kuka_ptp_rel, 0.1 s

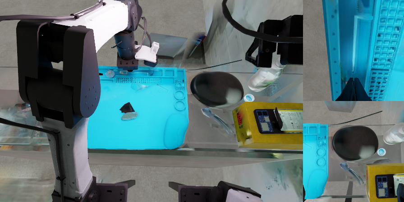R joints -13 77 98 -84 -7 -11, 275 -225 303, 46 1 -89, -1 -100 -2, 98. L joints -12 128 103 -64 -1 76, 427 94 37, 3 1 -100, -100 -5 -3, 2. Camera 64 5 550, 41 1 -91, 3 -100 0

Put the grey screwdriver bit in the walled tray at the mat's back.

L: PTP_REL {A1 0.04, A2 -0.14, A3 -0.13, A4 0.13, A5 0.08, A6 0.01}
L: GRIP(17.1)
